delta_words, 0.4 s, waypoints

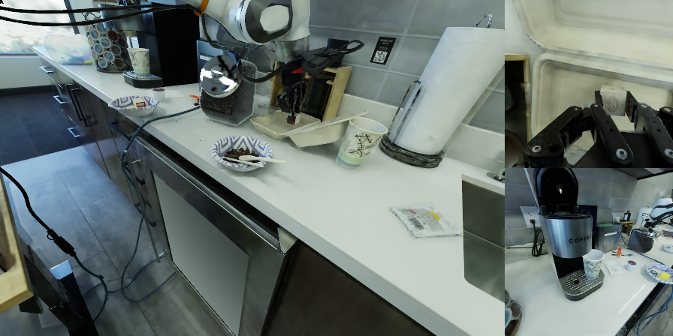R 156 221 640, 25 96 9, -61 23 -76, 32. Camera 282, 5 56 82, 100 -10 0

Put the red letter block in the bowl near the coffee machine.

R left 47 up 50 near 45 cw 11 tipleft 2 close 32
